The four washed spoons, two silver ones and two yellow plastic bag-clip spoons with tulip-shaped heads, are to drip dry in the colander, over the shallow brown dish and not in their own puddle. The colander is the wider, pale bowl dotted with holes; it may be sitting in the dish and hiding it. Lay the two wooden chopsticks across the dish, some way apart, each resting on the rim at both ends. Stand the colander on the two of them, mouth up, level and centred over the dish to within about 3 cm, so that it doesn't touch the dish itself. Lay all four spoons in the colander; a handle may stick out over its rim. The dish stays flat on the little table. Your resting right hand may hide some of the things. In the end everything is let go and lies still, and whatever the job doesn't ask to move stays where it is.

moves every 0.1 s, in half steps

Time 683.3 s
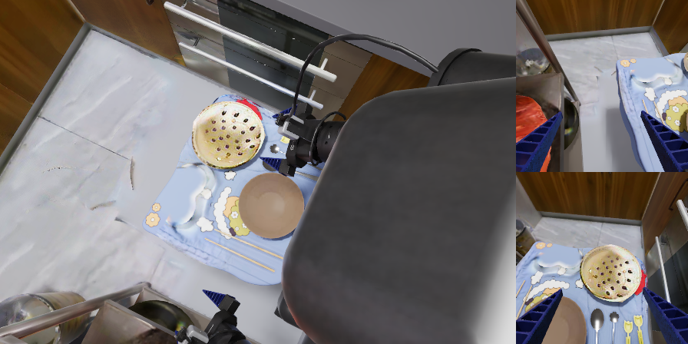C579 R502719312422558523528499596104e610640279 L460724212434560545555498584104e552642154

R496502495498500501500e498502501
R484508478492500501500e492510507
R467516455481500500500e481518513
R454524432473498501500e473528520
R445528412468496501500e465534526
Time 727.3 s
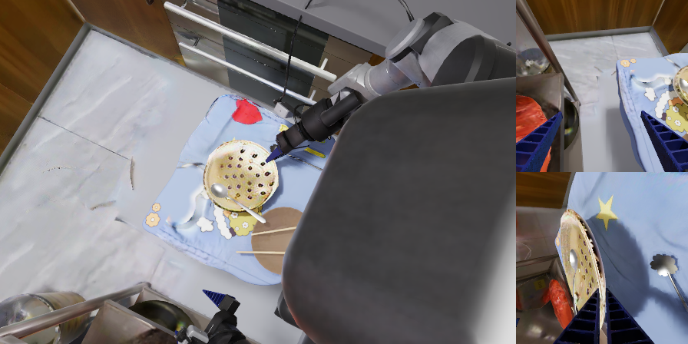C579 R503758305429564469556577530009e569649325 L460724212434560545555498584104e552642154

R493496498
R494496500
R492494496
R492494496
R495496498
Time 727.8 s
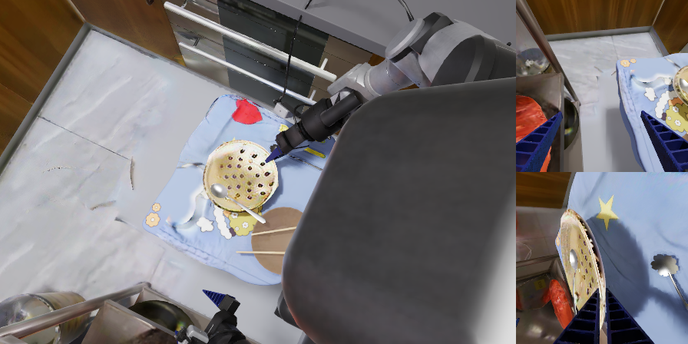C579 R503758305429564469556577530009e569649325 L460724212434560545555498584104e552642154

R495496498
R493496498
R493496498
R495496498
R494494494
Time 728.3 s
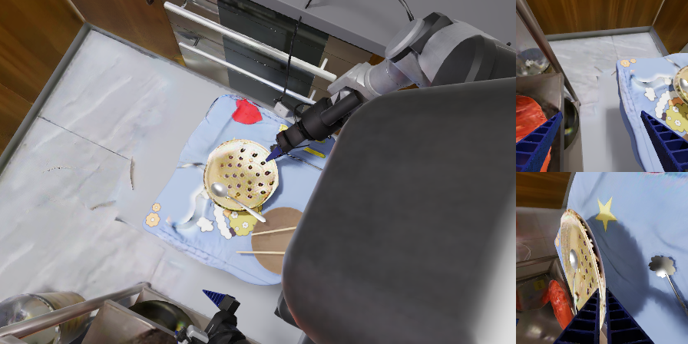C579 R503758306429564469556577530009e569649325 L460724212434560545555498584104e552642154

R494494494
R495496498
R496496499
R496496499
R495496498
R496496499
R492496503499504503492
R489496506499510503492
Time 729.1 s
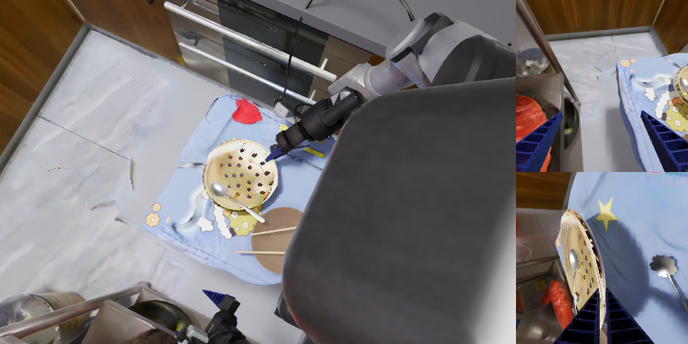C579 R503758306429563470557577529009e570649325 L460724212434560545555498584104e552642154

R484496510499518503492
R481496513499524503492
R478496516499528503492
R478496516499528503492
R478494514497528503492
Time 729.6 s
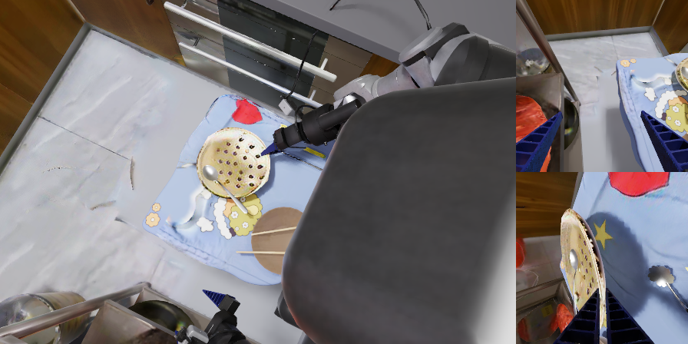C579 R499759311424563487561577515009e575650320 L460724212434560545555498584104e552642154

R478494516497528503492
R479496518499528504492
R480496520499530504492
R482496519499530503492
R482496519499528503492
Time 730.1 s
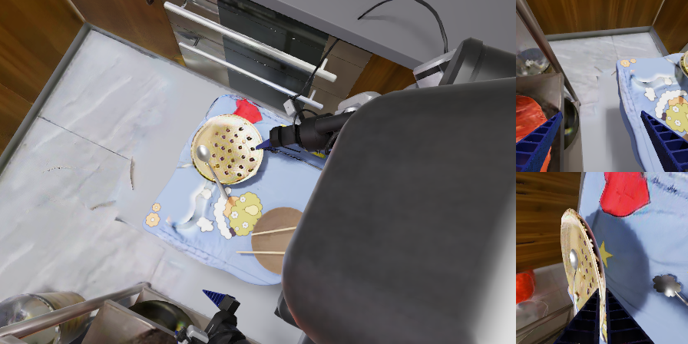C579 R496759316422562506563578500009e579654312 L460724212434560545555498584104e552642154

R481496518499528503492
R483498517499530503492
R485500516499526503492
R486504516501522502492
R489512517500512500492
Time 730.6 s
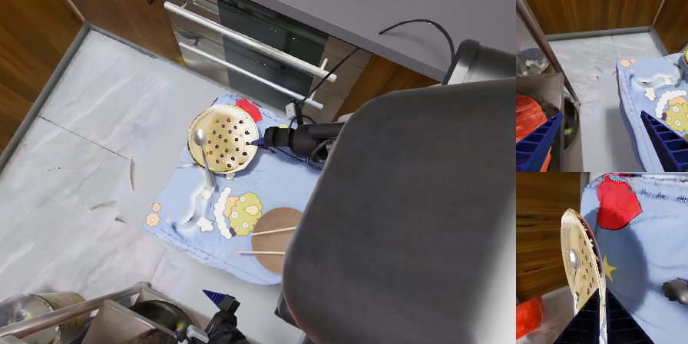C579 R493761319425562522561578486009e579657301 L460724212434560545555498584104e552642154

R492518513499504498492
R491520512501500497492
R493522505499500496492
R497524499
R498522501499500496492
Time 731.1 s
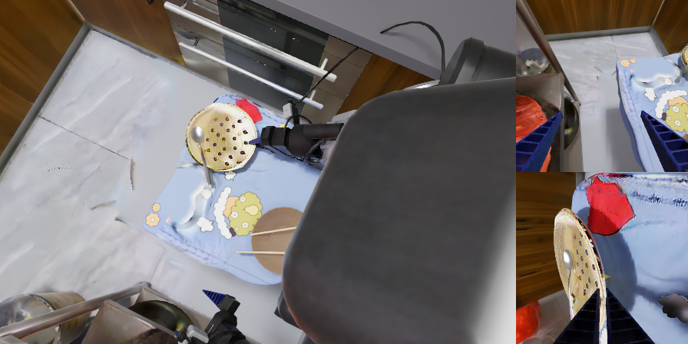C579 R492766321427564522562577485010e572659302 L460724212434560545555498584104e552642154

R502518499501500496518
R502508499501500497517
R502500499500500500513
R498498501
hold
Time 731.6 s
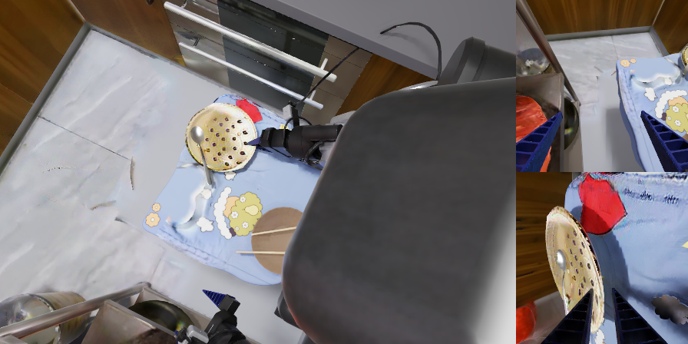C579 R492768320428566522564575485026e570659302 L460724212434560545555498584104e552642154

hold
R496496501
R502492499
R510488498
R526478497500502500507
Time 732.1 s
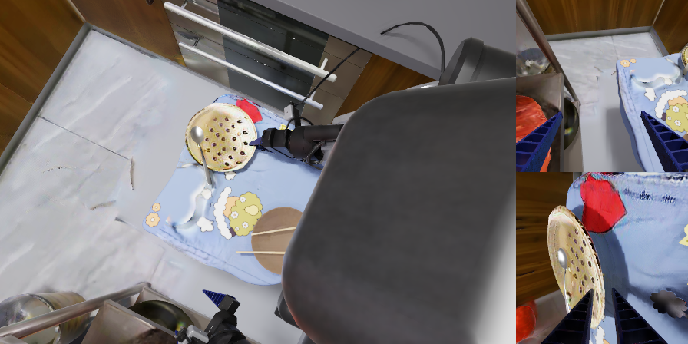C579 R494766319428565522564576486027e574658301 L460724212434560545555498584104e552642154

R534468494500502500507
R527462480500498500500
R515462471503494501500
R506474470508470497500
R507490472514448491500
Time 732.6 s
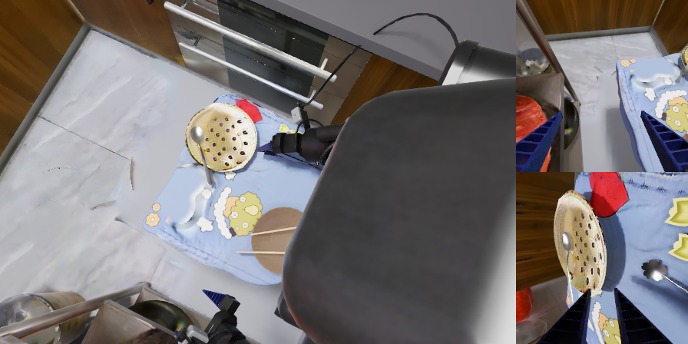C579 R499759313427567514567574498032e586654303 L460724212434560545555498584104e552642154

R506496468517440489500
R507496455516440490500
R510498452516442490500
R511498449516442490500
R511498447516440490500
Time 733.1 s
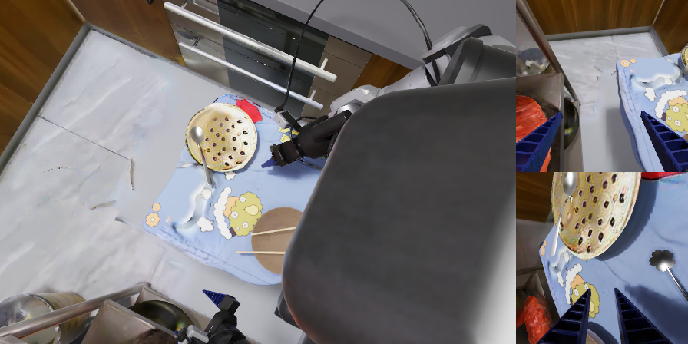C579 R503759302434574486563564544032e580648322 L460724212434560545555498584104e552642154

R512498451516440490500
R512496451516440490500
R511496449516440490500
R511496449516442490500
R512498451516440490500
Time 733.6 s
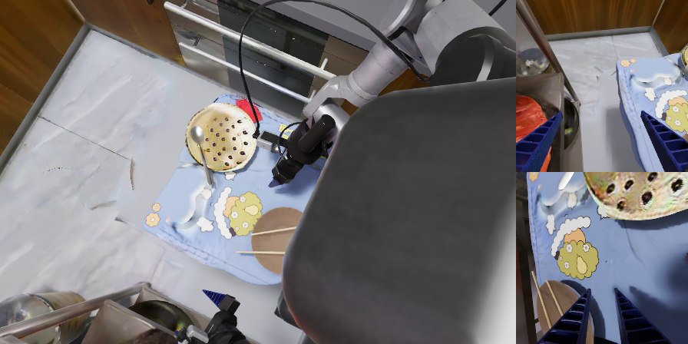C579 R507759289455583467535550579032e562641334 L460724212434560545555498584104e552642154

R514498450516440490500
R513498453516440490500
R513496447514442491500
R513498453516442490500
R510498464512456491500
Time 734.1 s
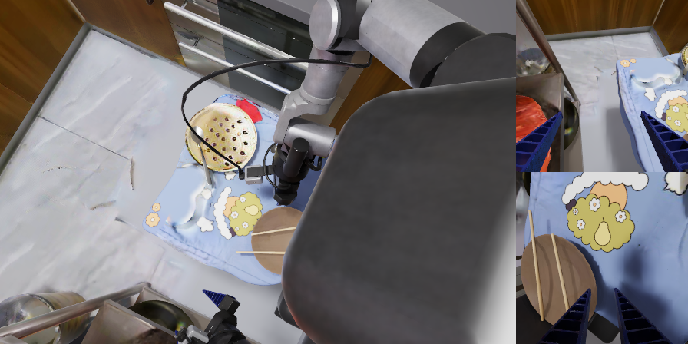C579 R511759277482591463495537593032e535635333 L460724212434560545555498584104e552642154

R505496479507470495500
R507500489506480498505
R503500486504486499505
R502498489501492497500
R499498492
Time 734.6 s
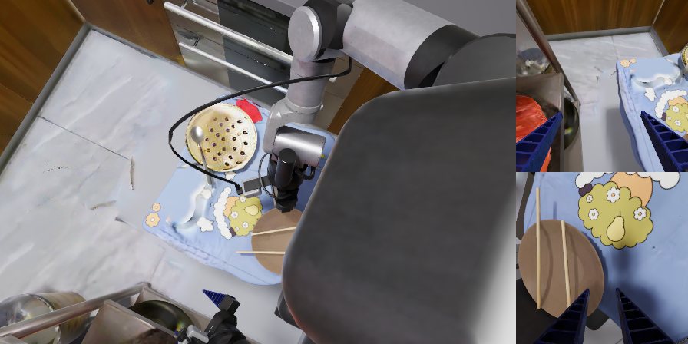C579 R512759275489593464483534593036e527634330 L460724212434560545555498584104e552642154

hold
hold
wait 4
R497516492
R497532486
R496534484
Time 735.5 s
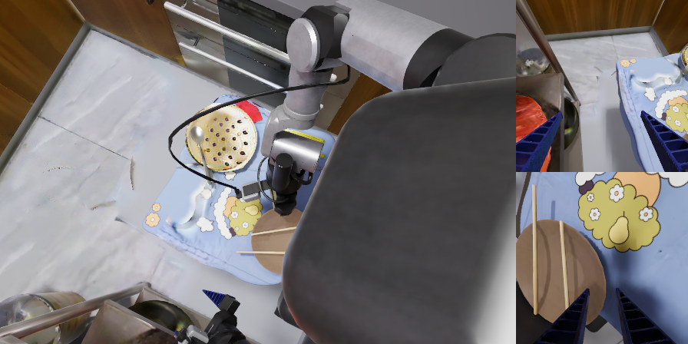C579 R511763273490593464482534592036e527637327 L460724212434560545555498584104e552642154

R496532489
R497522492500500500495
R499514496500502500495
R497506499499502503493
R499502496498500501493e511506502
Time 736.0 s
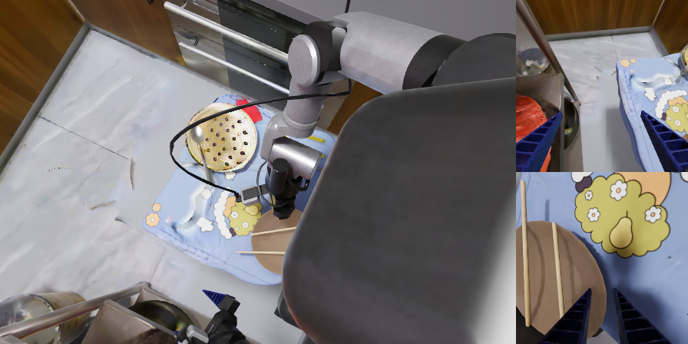C579 R511767271489593464482534592029e527641323 L460724212434560545555498584104e552642154

R500500500500500500493
R499500503500502500493
R501500502500502500493
R501500502500500500493
R501500502500500500493
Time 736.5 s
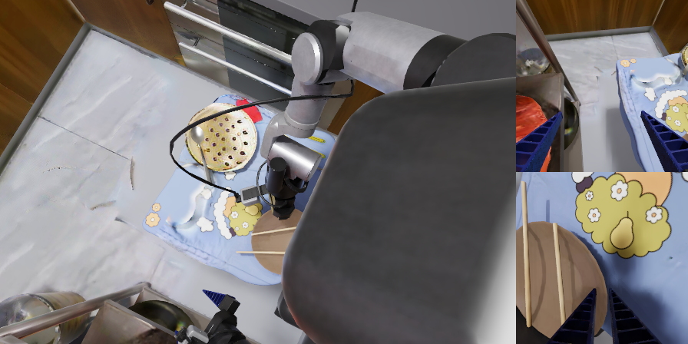C579 R511767271489593464483534592017e529641323 L460724212434560545555498584104e552642154

R501500502500500500493
R500500500500500500494
R500500500500500500495
R501498502500500500495
R501498502500500500495
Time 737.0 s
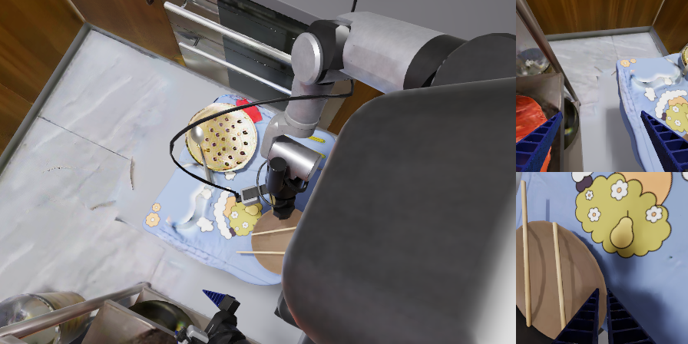C579 R511767271489593464483534592011e529641323 L460724212434560545555498584104e552642154

R500500500500500500495
R499500503500500500506
R498500507
R497500514
R494500519
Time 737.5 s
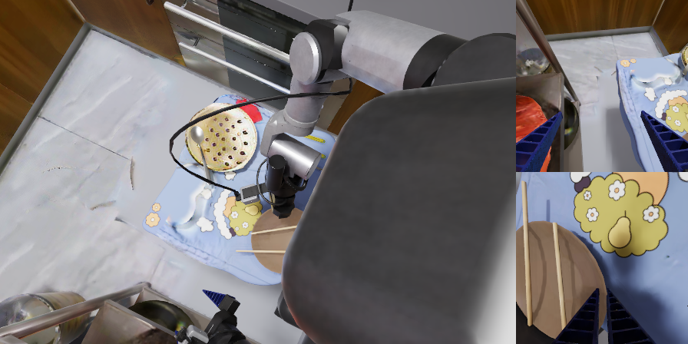C579 R511767272490593464483534592011e528640323 L460724212434560545555498584104e552642154

R490500525e503496508
R489502529e503496508
R488502536
R485502541
R485502546
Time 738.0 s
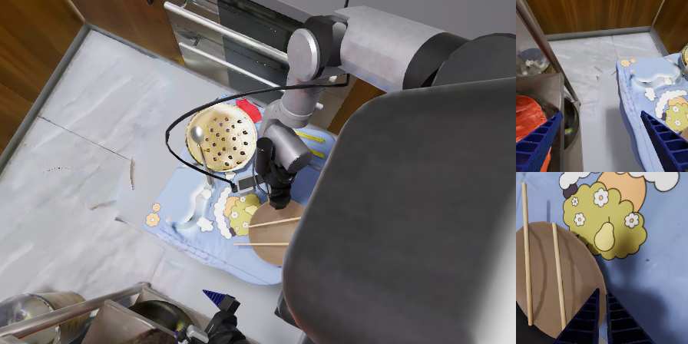C579 R508767278490592463482535592010e528639325 L460724212434560545555498584104e552642154

R484502548
R484502550e543510519
R486502550e545512518
R487502547
R487502541
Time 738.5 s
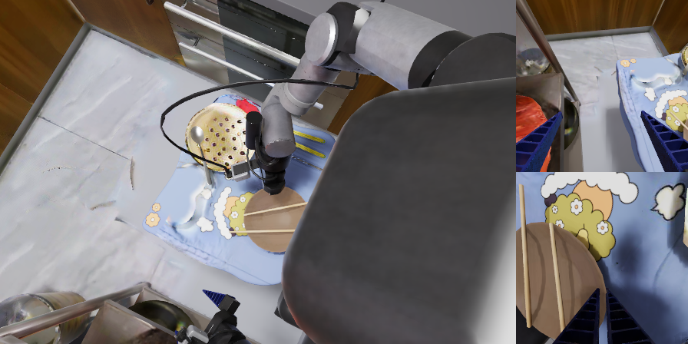C579 R505767287490592463482535592010e535641328 L460724212434560545555498584104e552642154

R491502533
R494502530
R495502527
R495502527
R496502525
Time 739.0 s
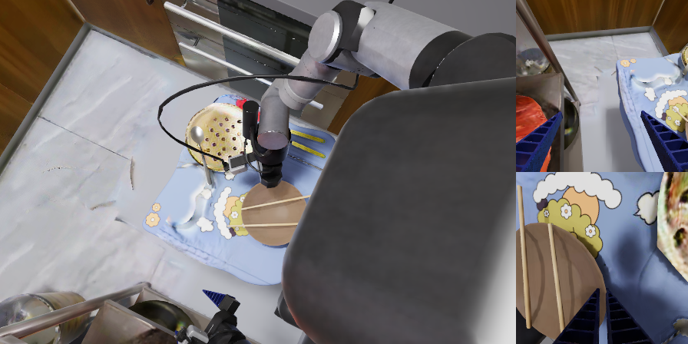C579 R503767291490592463482535592010e536642328 L460724212434560545555498584104e552642154

R497502522
R497502522
R497502522
R497502522
R499502520
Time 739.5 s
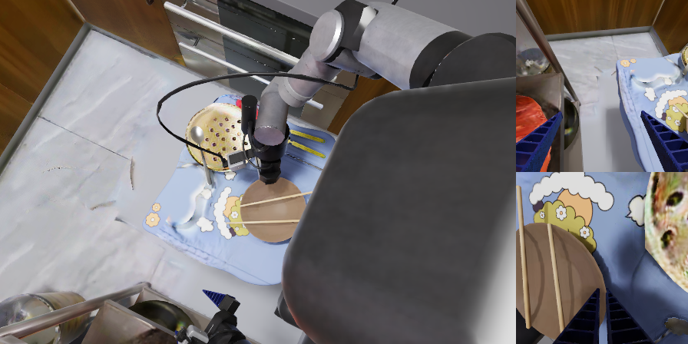C579 R502767293490592463482535592010e536642328 L460724212434560545555498584104e552642154

R499502520
R500502517
R501502515
R502502512
R500502513
R500502513
R500502513
R502502512
R502502512
R502502512503500501525
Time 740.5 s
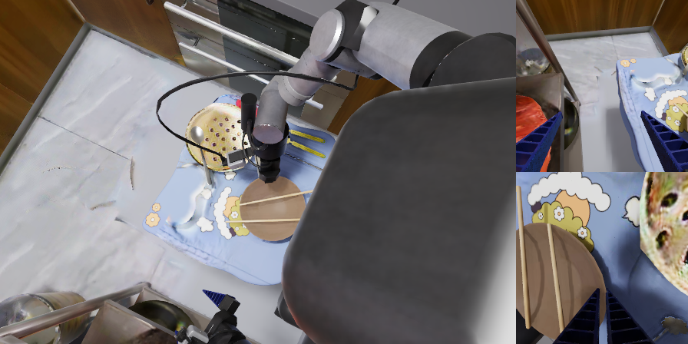C579 R502767294489592463482535592014e536642328 L460724212434560545555498584104e552642154

R502502512503500501525
R503502508502500499515
hold
hold
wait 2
R501492504
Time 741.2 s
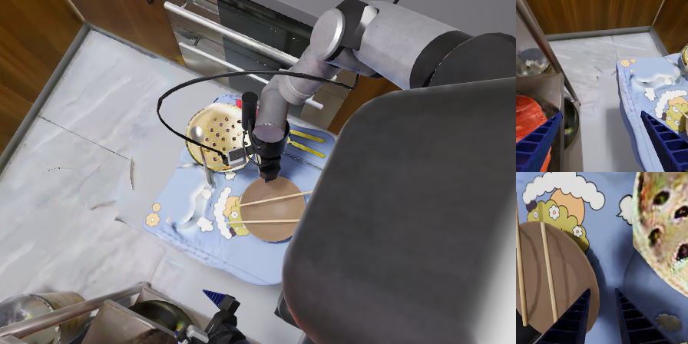C579 R502767295490593464482534592033e536641329 L460724212434560545555498584104e552642154

R500484506
R500472513
R504464516
R508460497503500503496
R513460476507500502500
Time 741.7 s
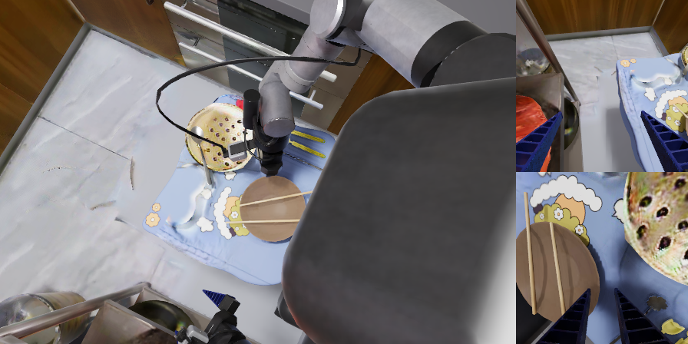C579 R503759297489594467484531594032e536635335 L460724212434560545555498584104e552642154

R528470441525498506492e525500510
R537480427546498509494e564554483
R528486424552506515493e567578461
R502482423556510525500e552586439
R478490438542512527500e536572440
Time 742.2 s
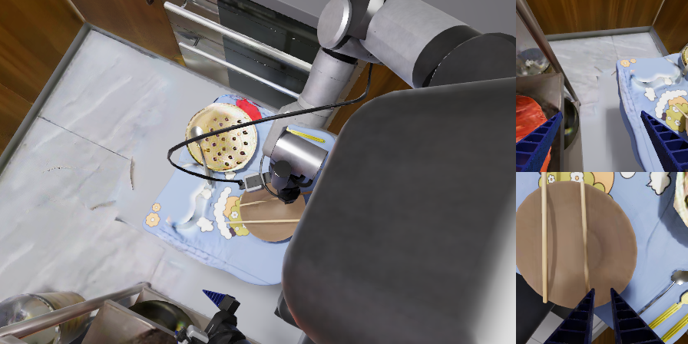C579 R513758286489599492480506598022e539640332 L460724212434560545555498584104e552642154

R474500452523512522500e525554451
R495504470502504506500
R501506504
hold
hold
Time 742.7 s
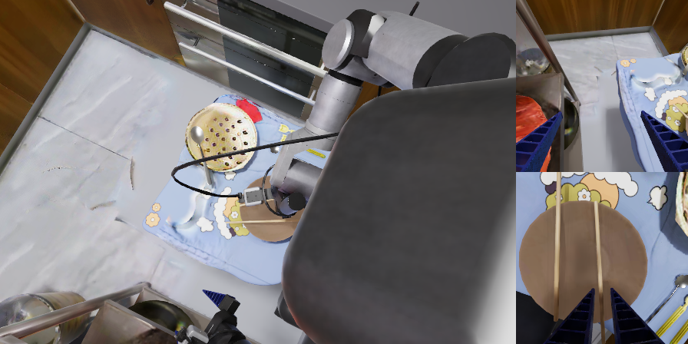C579 R511759281483599497483500599022e542646326 L460724212434560545555498584104e552642154

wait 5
R503512497
R504526492500496500500
R502528493
R502522499
R503512501500500500490
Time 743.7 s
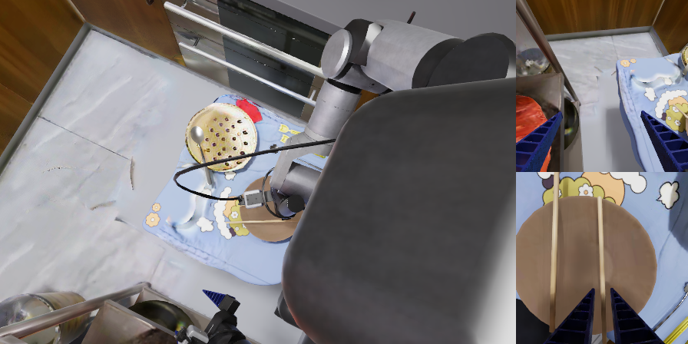C579 R511763280483598497482500598020e542648323 L460724212434560545555498584104e552642154

R502506499500500500490
R501502497500500500492
hold
R501500497500500500489
R499500498500500500490
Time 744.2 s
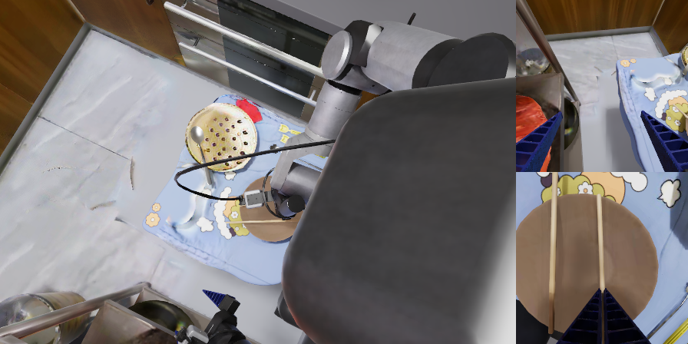C579 R511764280483598497482500598005e542648323 L460724212434560545555498584104e552642154

R499494498
R500490500
R492480507
R482472515502504499496
R469482520
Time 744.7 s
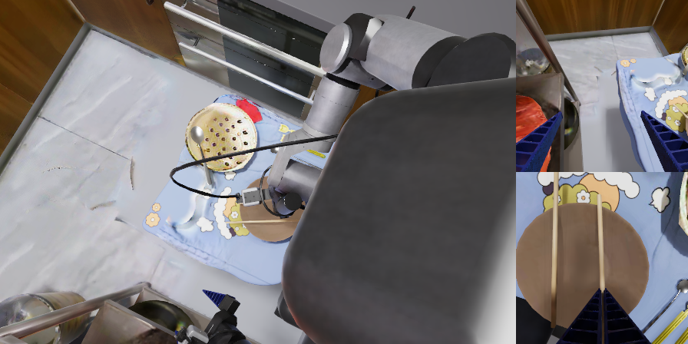C579 R509760281483599497483500599005e541646325 L460724212434560545555498584104e552642154

R464498519501504502496
R478504516
R493502505
hold
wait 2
R501508497497502499496
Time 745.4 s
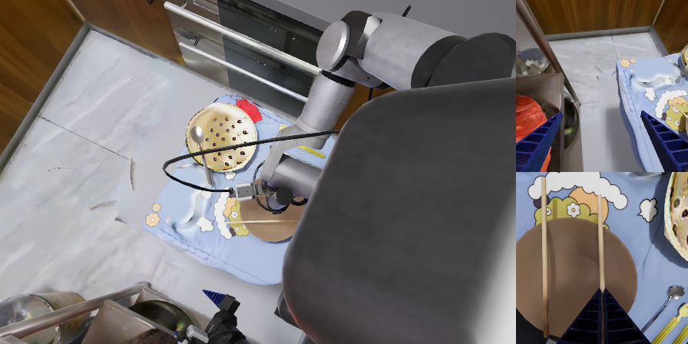C579 R506761284483598498485499599005e539645325 L460724212434560545555498584104e552642154

R501518497
R501518502
R500512500
R503506501502500499514
R504504499500500500514
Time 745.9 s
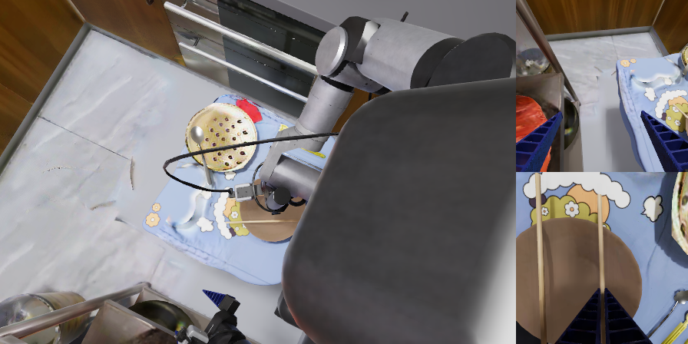C579 R505764283483598497486500599012e539646323 L460724212434560545555498584104e552642154

R502498499500500500511
R501494502
R498478490
R496464478502504499500
R489464440500510500500
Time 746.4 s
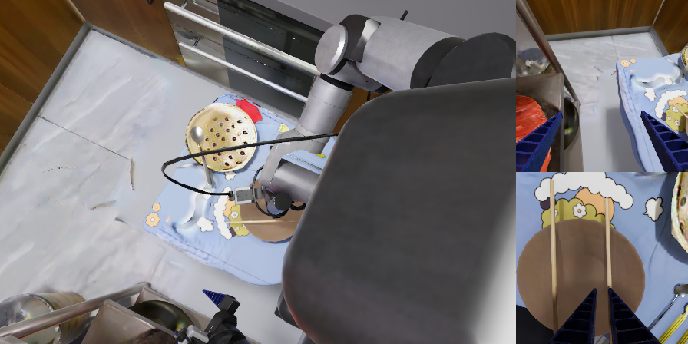C579 R505759280483599499488499599017e539647323 L460724212434560545555498584104e552642154

R486472414499516503500
R488482413498516501500
R495492438500512500500
R495510468500506500500
R498522484
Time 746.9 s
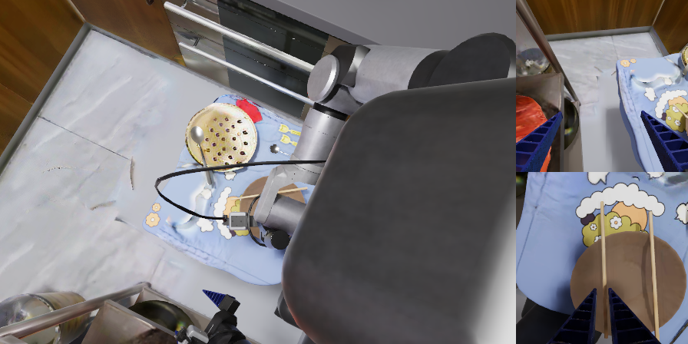C579 R503757264483598499498500600017e536651313 L460724212434560545555498584104e552642154

R499516498
R502504499
hold
hold
R501514504
R502528506
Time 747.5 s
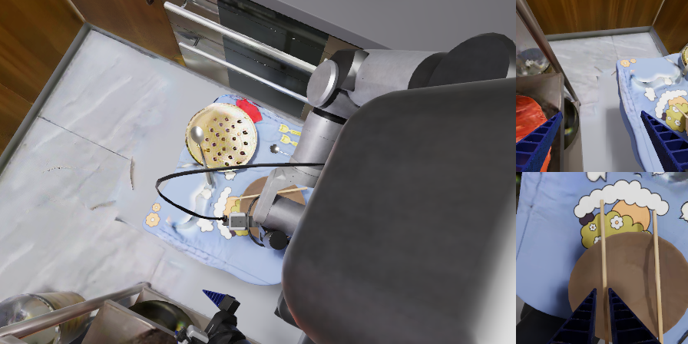C579 R503760264483598499498500600017e536652311 L460724212434560545555498584104e552642154

R502528506
R501522504
R501514502500498500494
R502506499500498500494
R500502500500500500494
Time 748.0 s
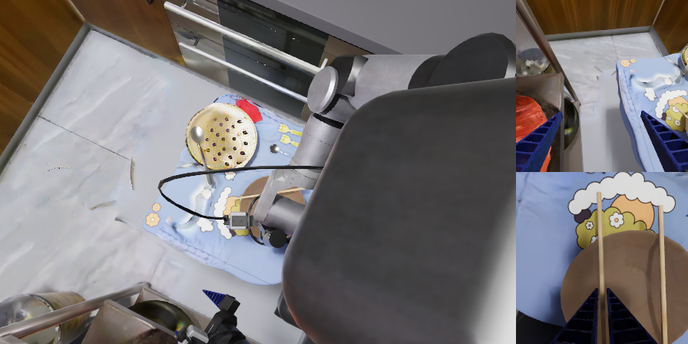C579 R503764264483599499497500600012e536653309 L460724212434560545555498584104e552642154

hold
R500500500500500500489
R499500498500500500490
R499496498
R502490499
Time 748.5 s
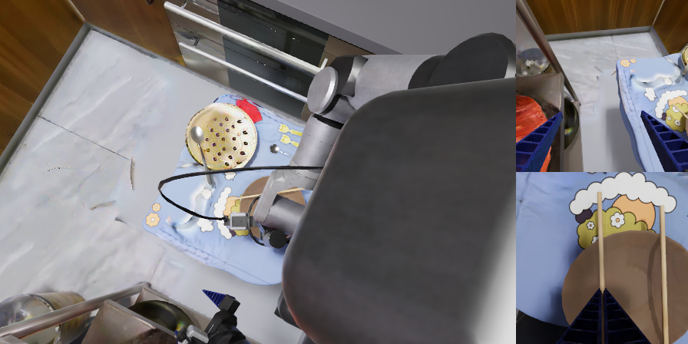C579 R503764264483599499497501600005e537653310 L460724212434560545555498584104e552642154

R511478500500496500500
R516472503503492501496
R528484501501484502496
R538500499500478500496
R527506503502486499496
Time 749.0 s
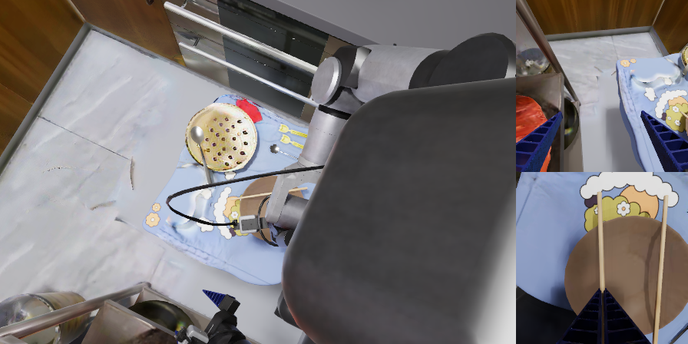C579 R509760264483598498486500599005e538652313 L460724212434560545555498584104e552642154

R508502499
hold
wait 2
R503508501
R506516500
R506518500
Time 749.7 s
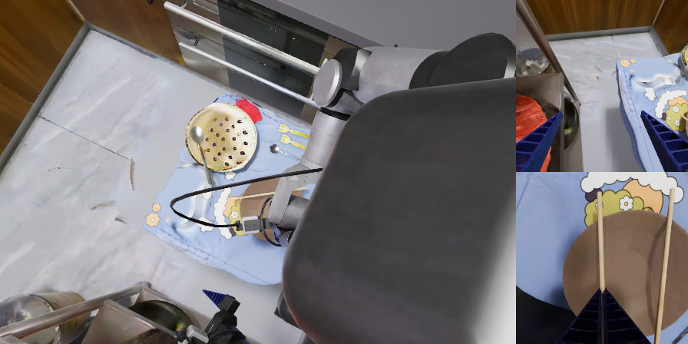C579 R510762264483598498485499599005e539652313 L460724212434560545555498584104e552642154

R502514499
R500508500500500500514
R500502500500500500514
R500496500500500500511
R500492500
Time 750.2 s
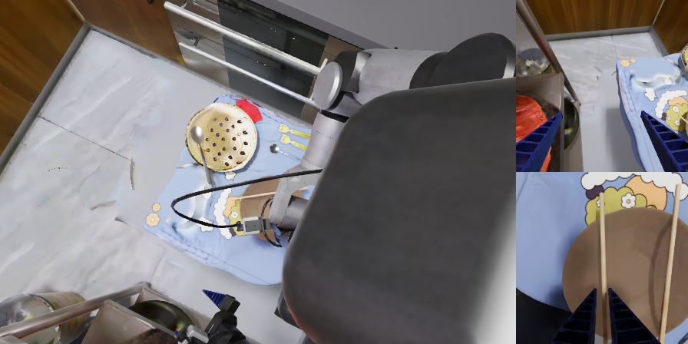C579 R510763264483598498485500599017e540652313 L460724212434560545555498584104e552642154

R498464505
R496438512
R490452520490518508500
R489478529481536513500
R495496546480546516500
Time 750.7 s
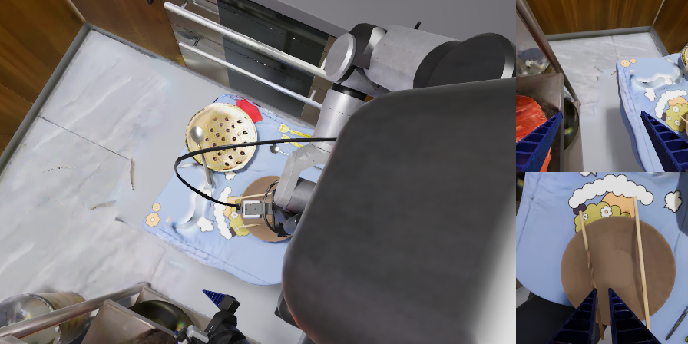C579 R508755269475597494502507600017e546649322 L460724212434560545555498584104e552642154

R492500550480548516500
R494504555480548516505
R488504555479550518505
R493506558478550516500
R494506560480548516500
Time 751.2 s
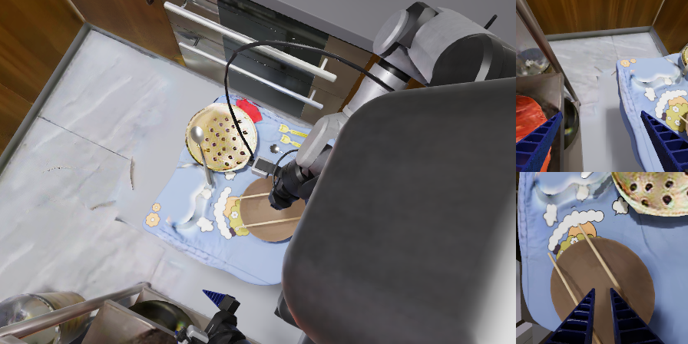C579 R505755282456589490542530586021e566647328 L460724212434560545555498584104e552642154

R492506560480548516500
R492506560480550516500
R493508564481550518505
R495508562481550518505
R496508561480552516500
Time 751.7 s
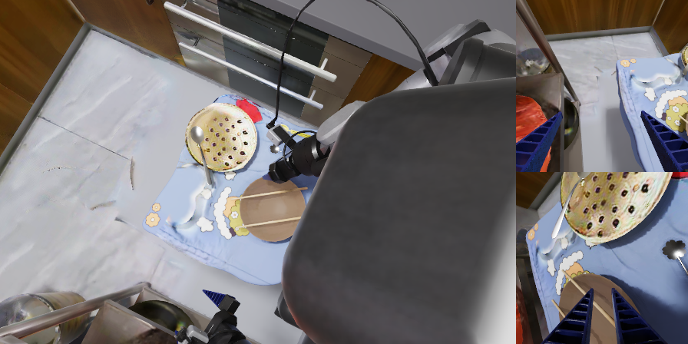C579 R502756297439579498566553553025e583648319 L460724212434560545555498584104e552642154

R495508562480552516500
R495508562480550516500
R496508561480550516500
R498508552480548516505
R499510543482546515505
